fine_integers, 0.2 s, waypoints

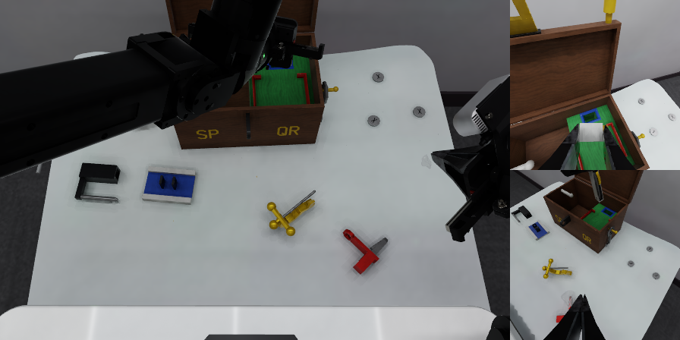R 220 -221 244, 61 50 -61, 64 -77 2, 0. L 436 -41 232, 79 -34 -51, -36 -93 8, 22. Camera 5 2 691, 43 -2 -90, -5 -100 0
21961,-22119,24414,-24342,-8901,-12003,0,43611,-4083,23233,25042,-4066,13945,2191

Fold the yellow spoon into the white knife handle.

22855,-24364,22614,-26531,-6580,-11346,0,47036,-5748,20733,27129,-1846,13213,948
